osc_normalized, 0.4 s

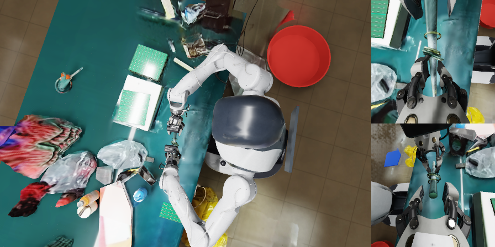R 335 54 213, -6 86 -50, 99 -1 -15, 50. L 327 135 162, 6 -74 -67, -100 -8 0, 17. Camera 263 71 1505, 2 -7 -100, -99 -17 0

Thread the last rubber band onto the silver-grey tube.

[0.017, -0.206, 0.083, 0.000, 0.000, 0.000, 0.17, 0.000, 0.000, 0.000, 0.000, 0.000, 0.000, 1.00]
